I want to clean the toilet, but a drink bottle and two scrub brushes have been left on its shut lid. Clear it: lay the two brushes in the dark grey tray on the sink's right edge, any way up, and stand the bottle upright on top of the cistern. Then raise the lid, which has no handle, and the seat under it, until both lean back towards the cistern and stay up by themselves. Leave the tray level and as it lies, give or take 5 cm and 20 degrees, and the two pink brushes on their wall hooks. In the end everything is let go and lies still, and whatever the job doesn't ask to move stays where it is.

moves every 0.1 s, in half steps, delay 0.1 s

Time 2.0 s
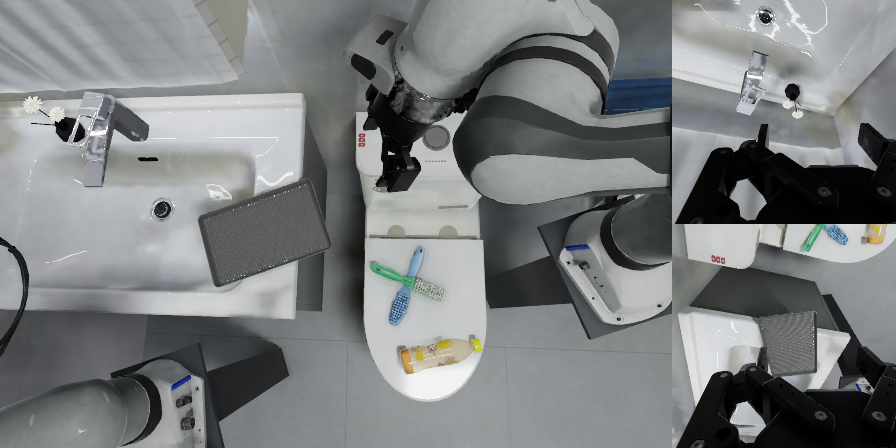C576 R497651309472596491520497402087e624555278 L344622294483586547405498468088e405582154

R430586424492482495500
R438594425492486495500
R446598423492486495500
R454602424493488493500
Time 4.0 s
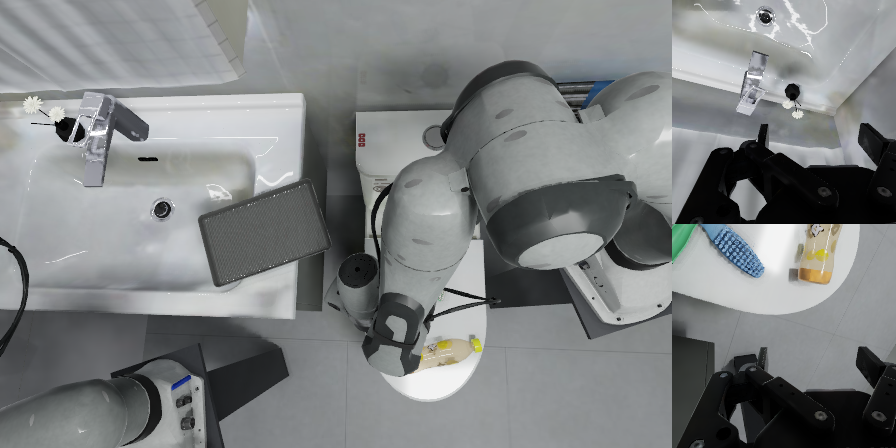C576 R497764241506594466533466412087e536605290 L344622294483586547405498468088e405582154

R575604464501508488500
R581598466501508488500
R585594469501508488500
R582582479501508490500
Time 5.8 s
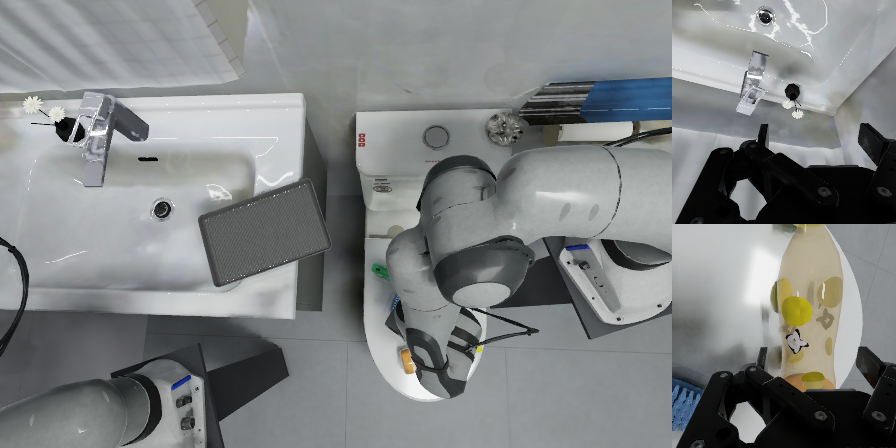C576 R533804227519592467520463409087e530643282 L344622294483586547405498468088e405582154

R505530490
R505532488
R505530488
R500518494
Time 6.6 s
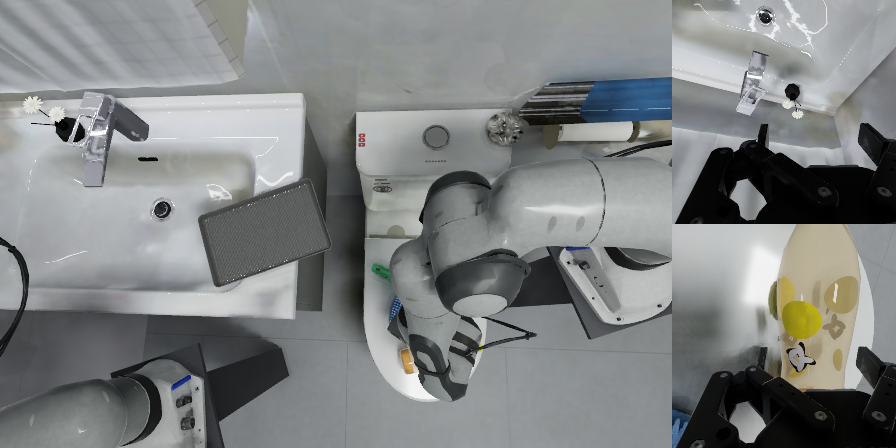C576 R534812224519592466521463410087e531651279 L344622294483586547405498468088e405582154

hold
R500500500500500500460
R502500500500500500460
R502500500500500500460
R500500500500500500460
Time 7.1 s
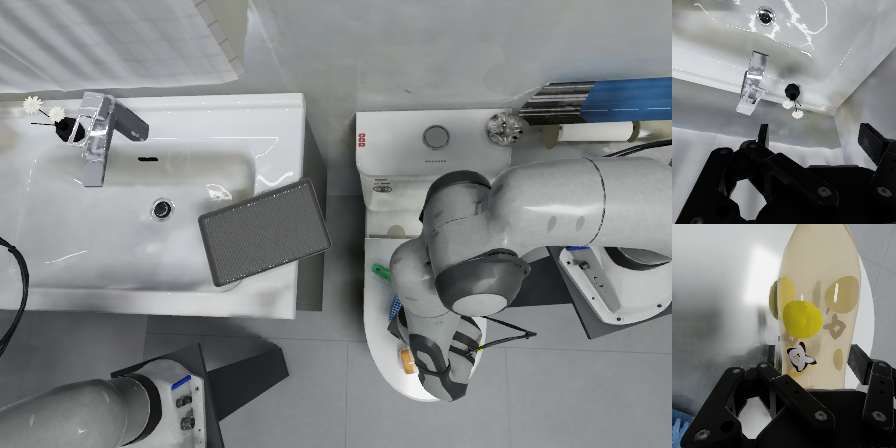C576 R534812225518592466521463410073e531651279 L344622294483586547405498468088e405582154

R500500500500500500460
R500500500500500500460
R500480500500500500460
R500460500
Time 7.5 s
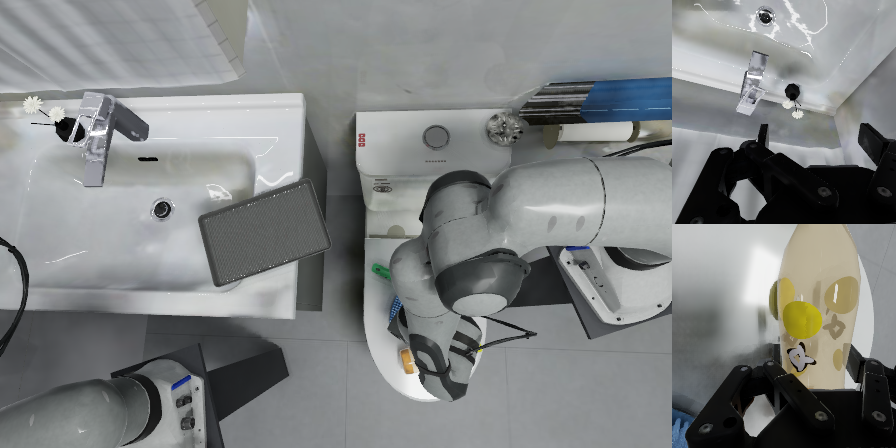C576 R534812225519592466521463410064e531651279 L344622294483586547405498468088e405582154

R500418506
R499394510
R499376532510492495490
R500374548519484489490
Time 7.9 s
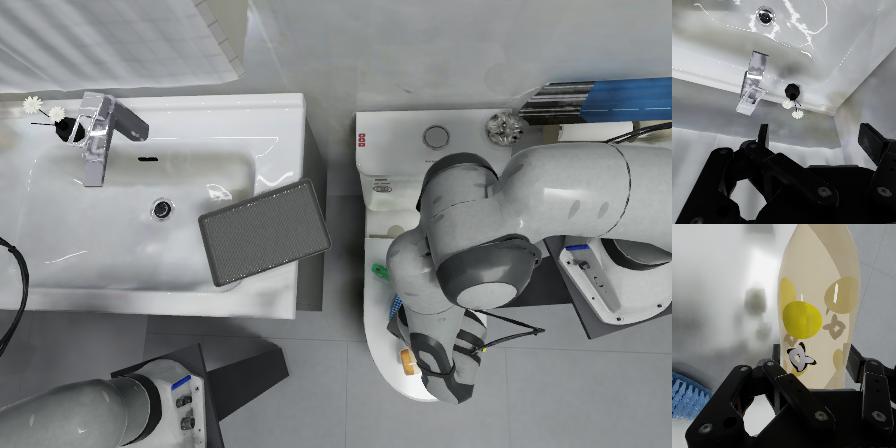C576 R533796227519593467522463410064e531634279 L344622294483586547405498468088e405582154

R497380566529478484490
R496388572532476482490
R497402592536472481490
R492402598536470481490
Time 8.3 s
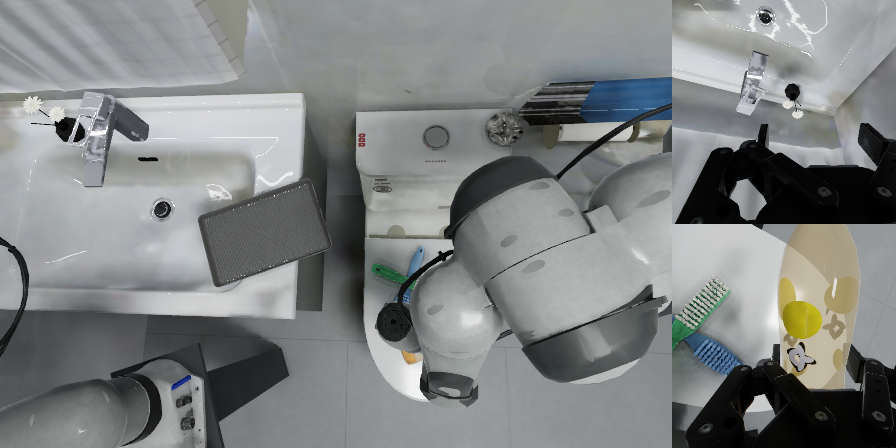C576 R532771240532594489534478409064e540603264 L344622294483586547405498468088e405582154

R490400596540468479490
R492400594542468479490
R488404599544466477490
R484410601542464477490
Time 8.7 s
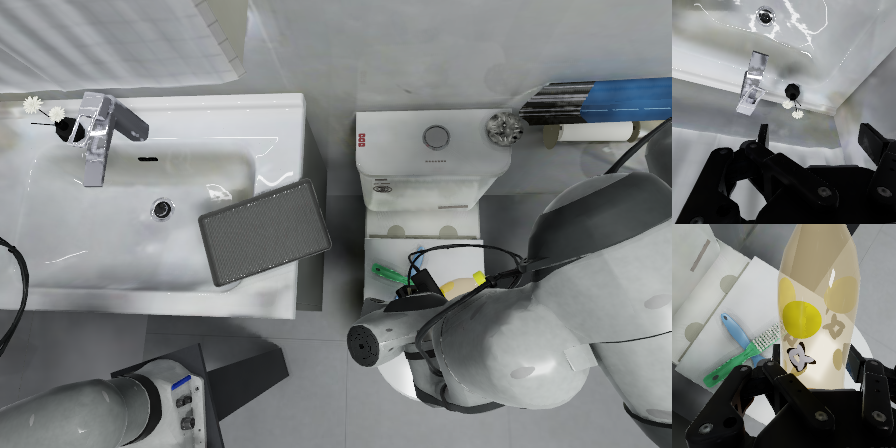C576 R531751260545586523553496415064e553589254 L344622294483586547405498468088e405582154

R479414607544464477490
R477418607544464477490
R475424608544462477490
R473430610544462477490
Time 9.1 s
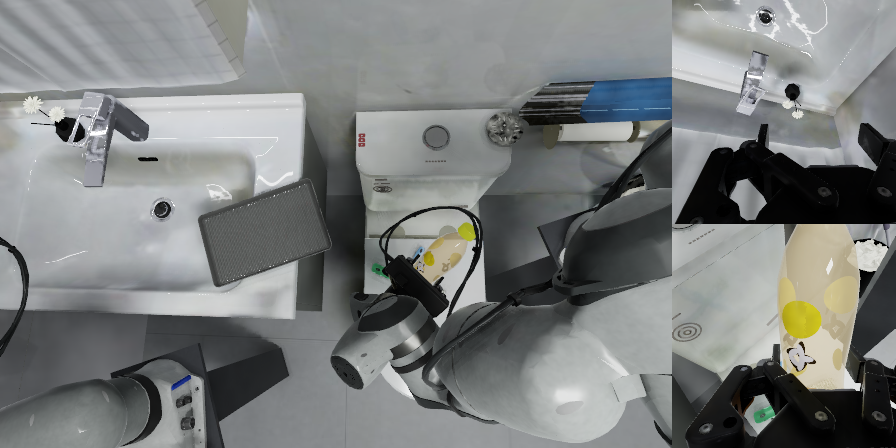C576 R527733283546565560574509433064e558587249 L344622294483586547405498468088e405582154

R471438614544464477490
R471442616542464477490
R466448618540466479490
R466452620538466479490
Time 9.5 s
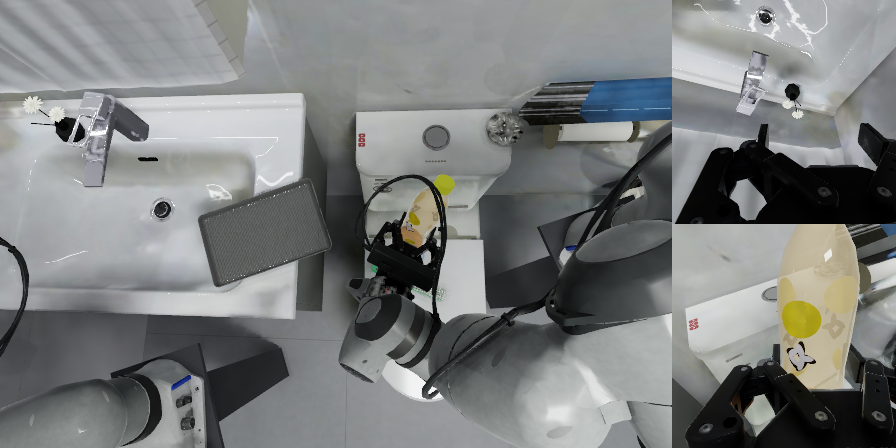C576 R522721304537539584589513455064e557591245 L344622294483586547405498468088e405582154

R466456620536468481490
R464460621534470481490
R464462621532474482490
R464464621527476484490
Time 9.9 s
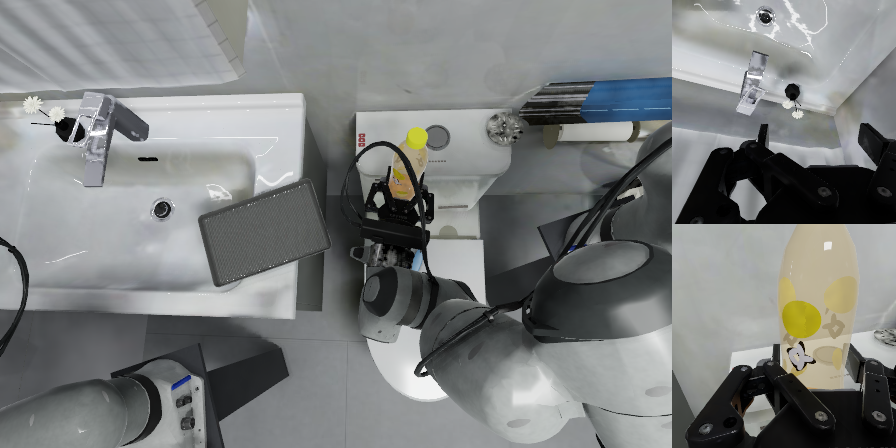C576 R514710332517506598598507483064e553599243 L344622294483586547405498468088e405582154

R467474616523478488490
R469486610519482489490
R478518572508490495490
R485542541
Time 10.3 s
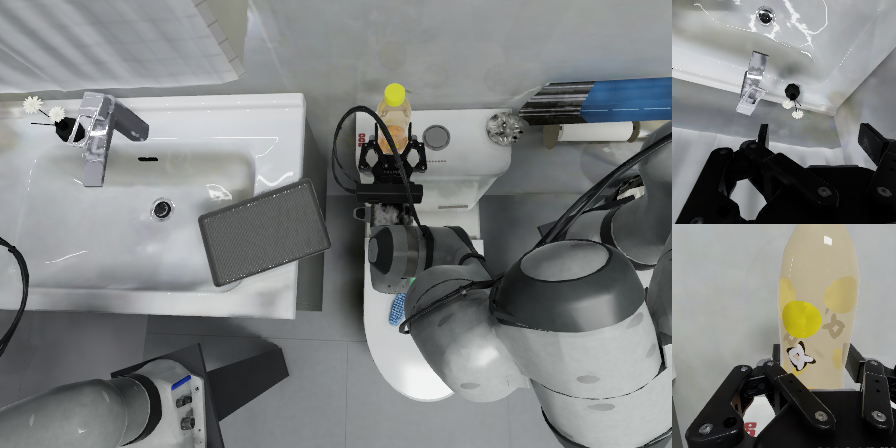C576 R508706355503490599600500497064e547608245 L344622294483586547405498468088e405582154

R491542509
R496532502
R500518498
R498506498
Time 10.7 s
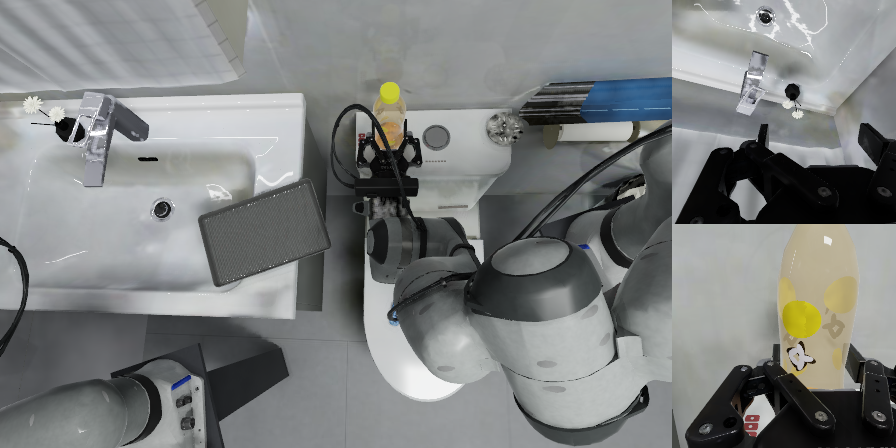C576 R506712359502490599600500498064e543615247 L344622294483586547405498468088e405582154

hold
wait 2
R502506498
R502510498
R500516500
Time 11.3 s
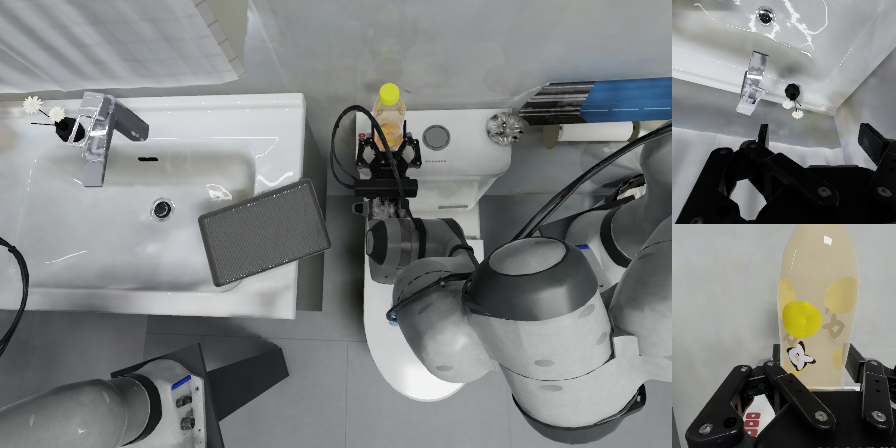C576 R506713359502490599600500498064e543616247 L344622294483586547405498468088e405582154

R500520500
R500526500
R500500500500500500490
hold
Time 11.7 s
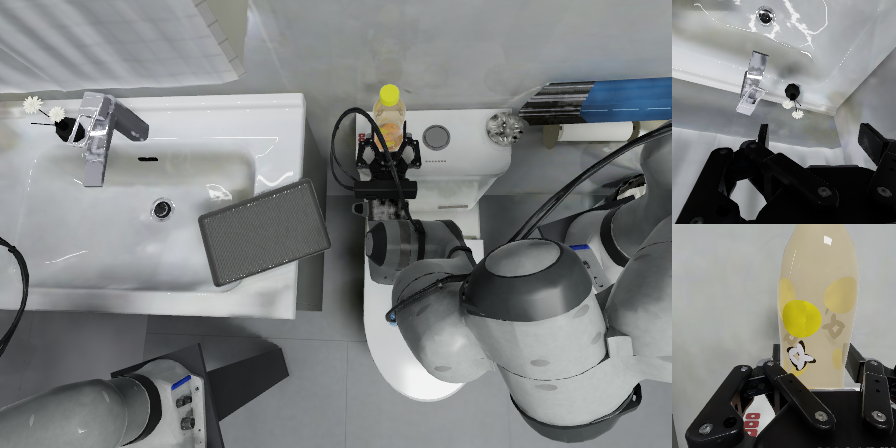C576 R506713358503488599600500497064e543617247 L344622294483586547405498468088e405582154

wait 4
R500506500
R500512500
R500514500
R500516500
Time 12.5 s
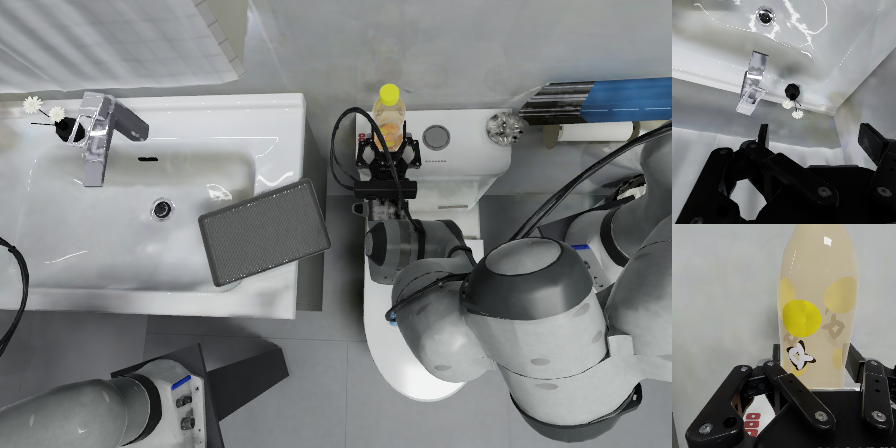C576 R506713358502488599600500498064e543617247 L344622294483586547405498468088e405582154

R500516500
R500516500
R500516500
R500516500
R500516500
R500516500
R500516500
R500516500
R500516500498500500524
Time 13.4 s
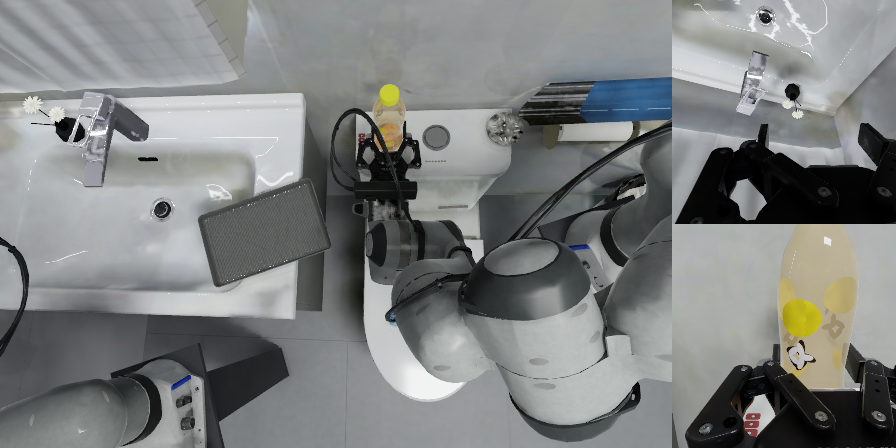C576 R506713358502487599600500498064e542618247 L344622294483586547405498468088e405582154

R500516500498500500524
R500516500498500500524
R500504500500500500516
R500500476502500500507
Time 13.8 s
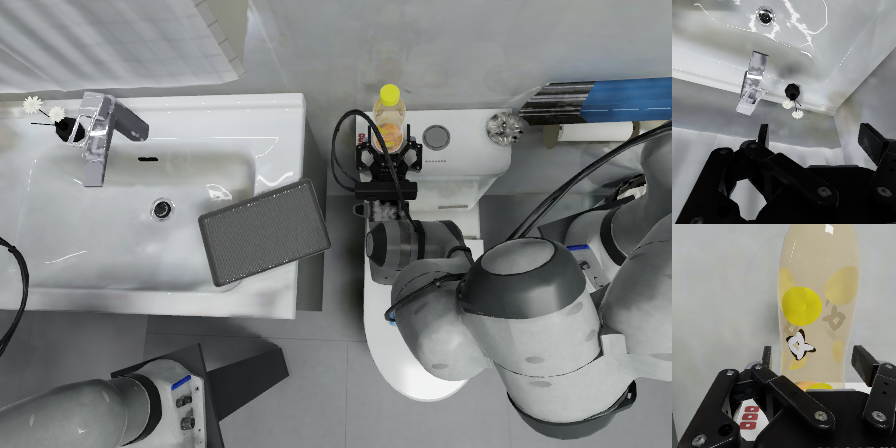C576 R506715358502488599600499498084e542618247 L344622294483586547405498468088e405582154

R500504454
R517510417498504504500
R532512400495508508500
R574514410486522521500
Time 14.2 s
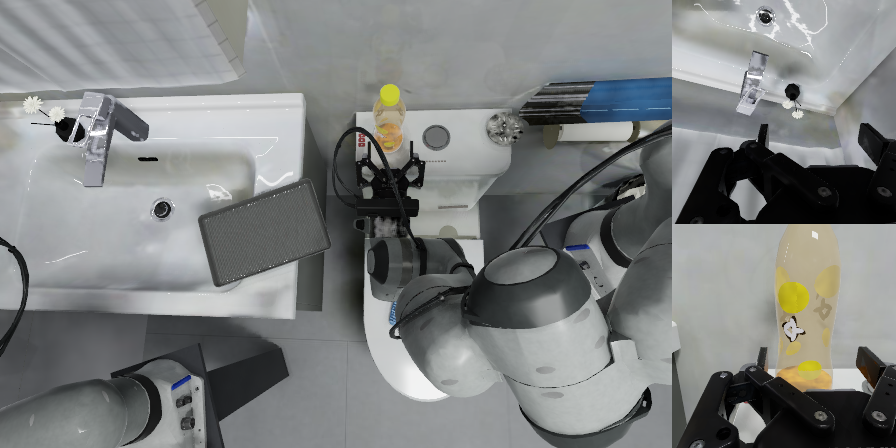C576 R507717350503489599600501497087e544618245 L344622294483586547405498468088e405582154

R602516430479534532500
R601536442473542540500
R579554440470544544500
R550574434471544542500
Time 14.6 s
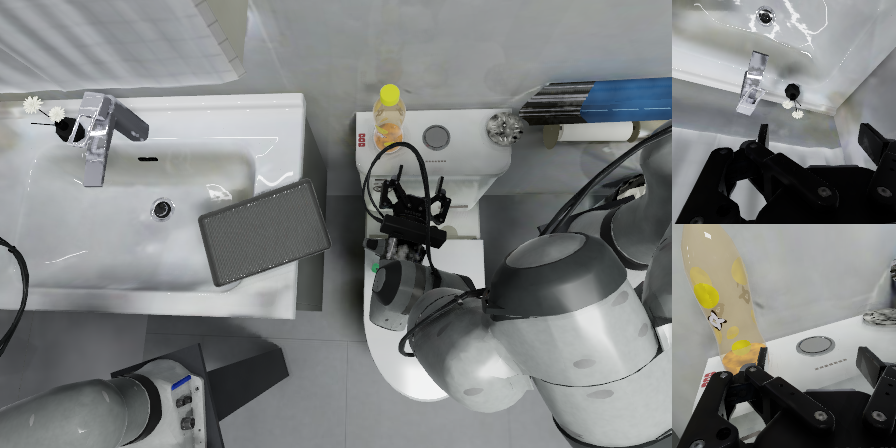C576 R526723332528509596593523470087e547606247 L344622294483586547405498468088e405582154

R534576432471542542500
R515576433470542544500
R513574435471544542500
R509574437471544542500
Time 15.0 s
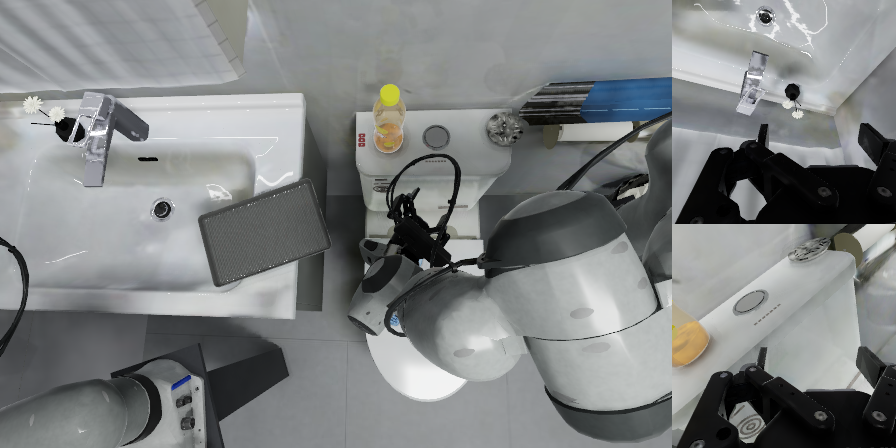C576 R532738318548541578568539438087e545601255 L344622294483586547405498468088e405582154

R505574436471544542500
R501574436470542544500
R501574436470542544500
R499576434470542544500
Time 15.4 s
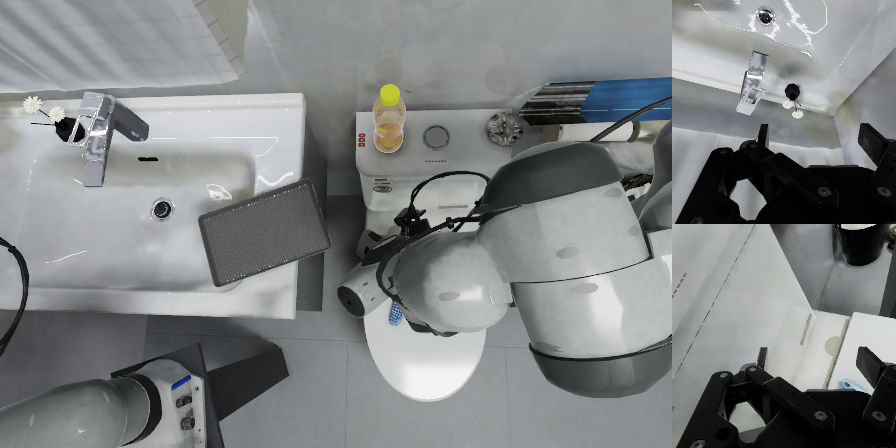C576 R532754305551570550531539413087e542598265 L344622294483586547405498468088e405582154

R500578432471544542500
R496584425470544544500
R494592423470542544500
R496600419471540542500
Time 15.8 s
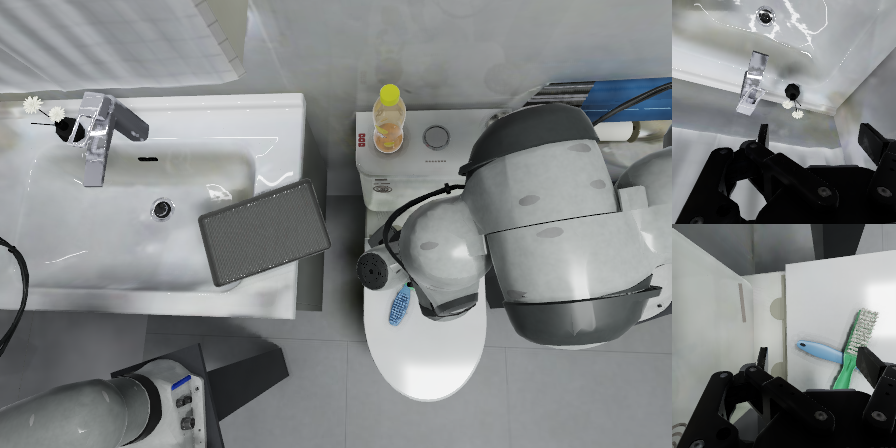C576 R531770290535592519491523403087e538601275 L344622294483586547405498468088e405582154

R494606419473538540500
R497604440480526526500
R501600458489516515500
R498572480498506506500
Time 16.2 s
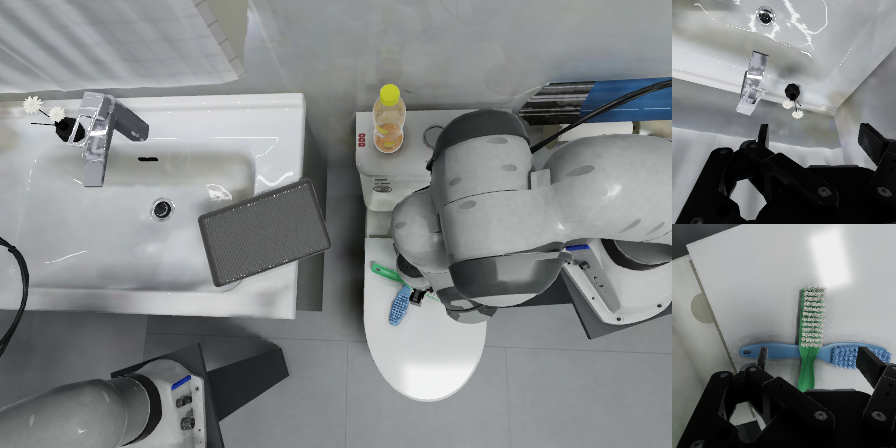C576 R531791276515599497466502406087e531620283 L344622294483586547405498468088e405582154

R499550488
R504522498
R500508502
hold
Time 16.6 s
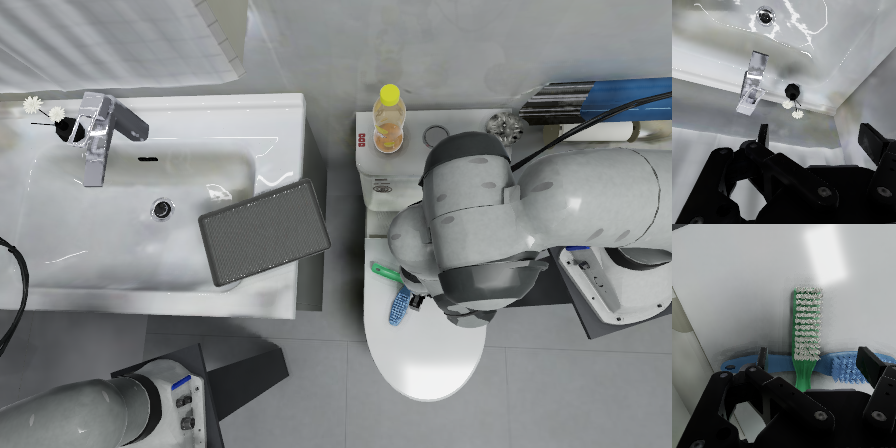C576 R531799274513599496464501407087e530630282 L344622294483586547405498468088e405582154

hold
hold
hold
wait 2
R502514498500500500466
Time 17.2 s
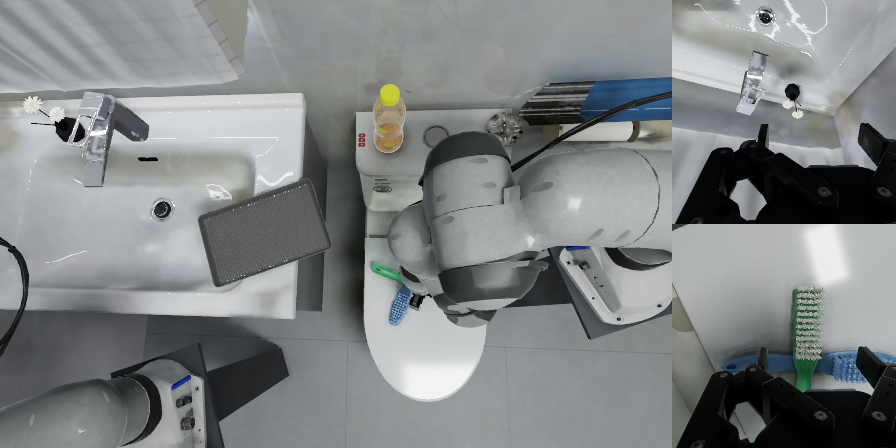C576 R531799274513599496464501407087e530631282 L344622294483586547405498468088e405582154

R506528496500502500466
R506538495498502500470
R504536494498502502480
R500530494498500500490
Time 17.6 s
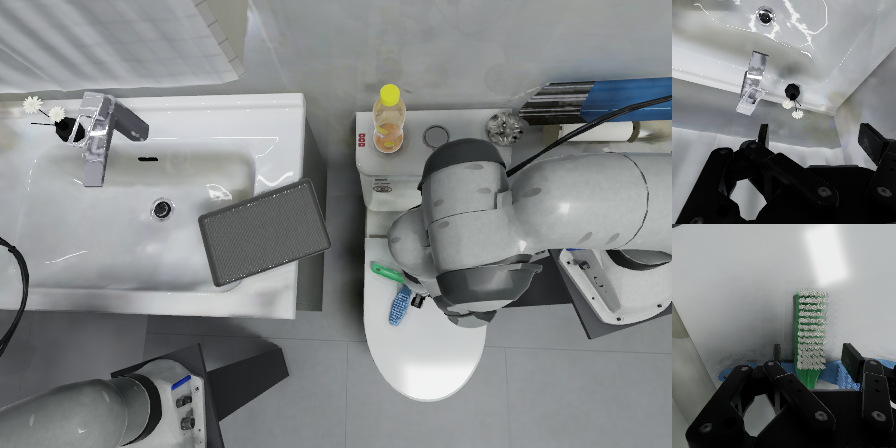C576 R532803274513599496464501407063e530634282 L344622294483586547405498468088e405582154

R502528496
R502530496
R502530496
R500528496
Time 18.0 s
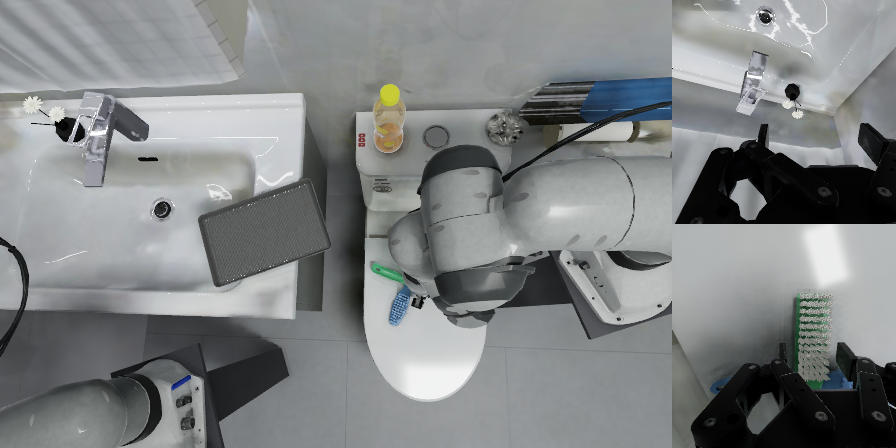C576 R533809274513599496464501407053e530640282 L344622294483586547405498468088e405582154

R500526496
R500516498
R500508498
hold
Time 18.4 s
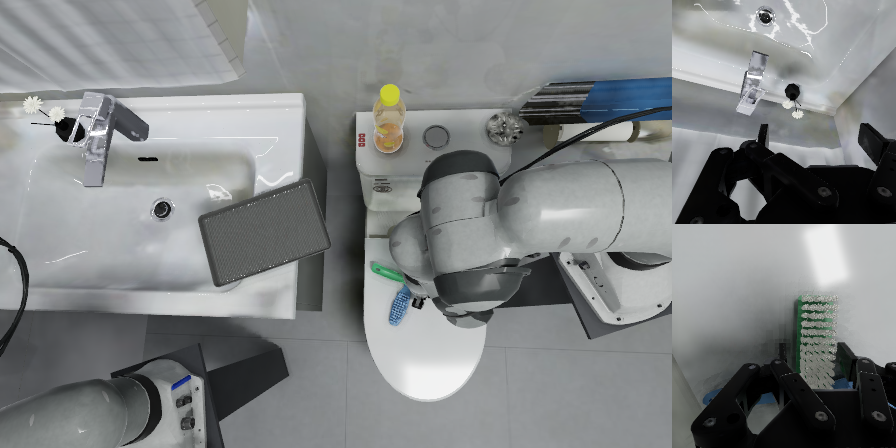C576 R533813273513599496464501407053e530644282 L344622294483586547405498468088e405582154

hold
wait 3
R500500498500502500460
R500500500500502500460
R500500500500500500460
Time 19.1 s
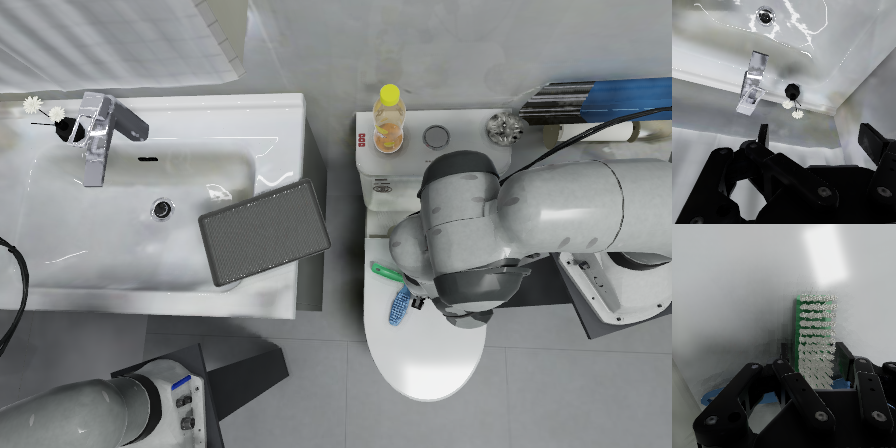C576 R533813273513599495463500407045e530644282 L344622294483586547405498468088e405582154

R500500500500500500460
R500500500500500500469
R500500500500500500469
R500478500500500500469
